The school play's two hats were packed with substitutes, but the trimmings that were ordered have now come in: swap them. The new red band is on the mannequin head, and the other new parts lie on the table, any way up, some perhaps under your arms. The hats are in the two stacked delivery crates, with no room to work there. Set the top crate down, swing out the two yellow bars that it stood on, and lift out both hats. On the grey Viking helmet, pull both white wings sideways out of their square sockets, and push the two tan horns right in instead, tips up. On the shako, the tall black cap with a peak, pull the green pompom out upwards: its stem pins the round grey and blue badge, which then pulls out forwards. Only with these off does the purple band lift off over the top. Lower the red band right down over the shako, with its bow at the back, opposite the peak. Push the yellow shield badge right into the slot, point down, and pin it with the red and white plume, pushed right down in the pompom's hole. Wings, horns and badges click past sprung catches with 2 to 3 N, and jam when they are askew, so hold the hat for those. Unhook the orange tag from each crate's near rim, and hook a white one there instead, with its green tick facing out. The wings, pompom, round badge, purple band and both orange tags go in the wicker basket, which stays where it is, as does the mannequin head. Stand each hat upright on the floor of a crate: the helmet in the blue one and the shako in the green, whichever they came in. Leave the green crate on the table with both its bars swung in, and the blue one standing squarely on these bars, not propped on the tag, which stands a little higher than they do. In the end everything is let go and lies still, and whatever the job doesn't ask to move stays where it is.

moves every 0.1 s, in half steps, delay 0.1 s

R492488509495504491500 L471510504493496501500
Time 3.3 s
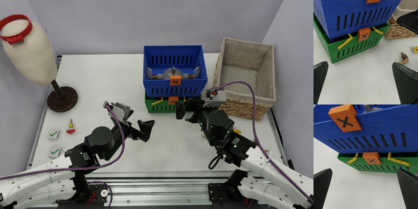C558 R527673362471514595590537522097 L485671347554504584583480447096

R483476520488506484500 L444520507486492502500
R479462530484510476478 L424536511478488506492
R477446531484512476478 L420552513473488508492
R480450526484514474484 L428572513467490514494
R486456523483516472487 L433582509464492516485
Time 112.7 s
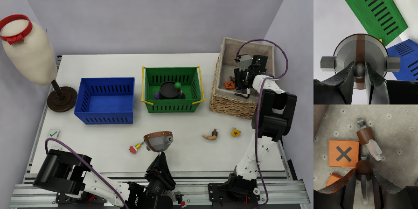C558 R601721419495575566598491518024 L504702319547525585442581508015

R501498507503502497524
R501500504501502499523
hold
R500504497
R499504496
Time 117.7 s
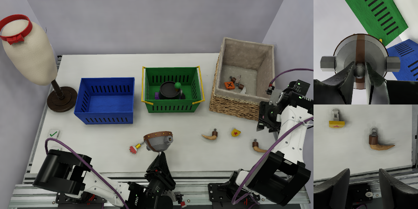C558 R605698343506595531598500481043 L504702319547525585442581508015

R524562476503496497500
R523562490506496497500
R524554503509494495500
R523542514510494493500
R523534517512494492500
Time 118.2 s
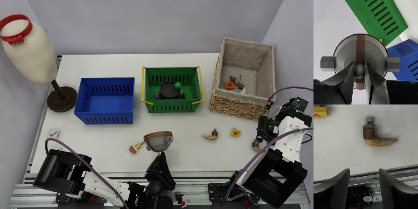C558 R607713336504596527597502478043 L504702319547525585442581508015

R520522517510494493500
R518520517509494495500
R513516518507494496500
R512516516507494496500
R511516515506494497500
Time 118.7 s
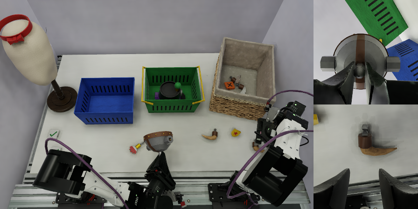C558 R608718337505596528598501478043 L504702319547525585442581508015

R511514515506494497500
R511514515506494497500
R509514513506494497500
R508508509506496497500
R508502509506496497500
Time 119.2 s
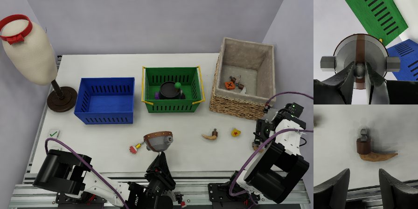C558 R609722338505596528598501478043 L504702319547525585442581508015

R508498509506496497500
R505498509506494497500
R505498509506494497500
R505498506506496497500
R505498506504496499500
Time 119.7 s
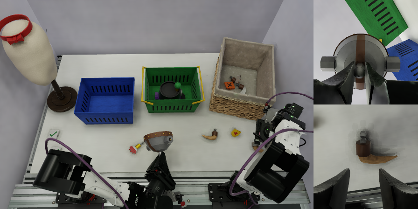C558 R609722338505595529598501479043 L504702319547525585442581508015

R504496504
R501496504
R500496503
hold
hold
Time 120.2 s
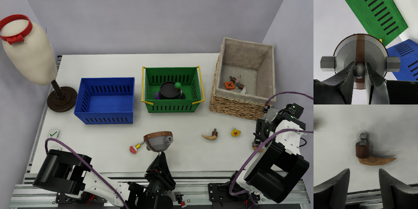C558 R610722339505595531598501481043 L504702319547525585442581508015

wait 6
R500500503510500496500 L515502505499498490490
R500502506516500494500 L531506510498496480490
R498506507527500492500 L553510517496494463490
R495510510533500489500 L568508522496492450490
R496518514530500492500 L581496530495490437490
R500518518525498491500 L582484529495490432490
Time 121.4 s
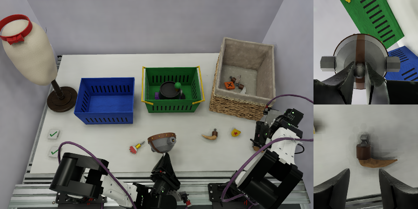C558 R609723339509591541598499479043 L510708320547522585450586506015

R505514520517498495500 L567474521495494440490
R505520520511498498500 L554472516497494446490
R505522517507498499500 L544472517498496453490
R503526516 L542480516498494459490
R502532511 L527484516499496472490
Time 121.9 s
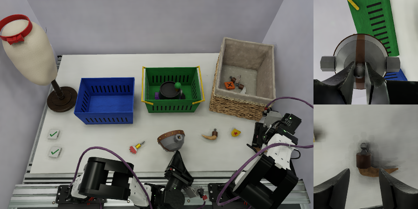C558 R610725341512586549598498480043 L521708323548510587475597503015

R501532510 L516482512500498479490
R500528508 L509480508499500484490
R497526508 L509482508499500487490
R497526508 L509486508500500492490
R495524507 L509486508499500493490
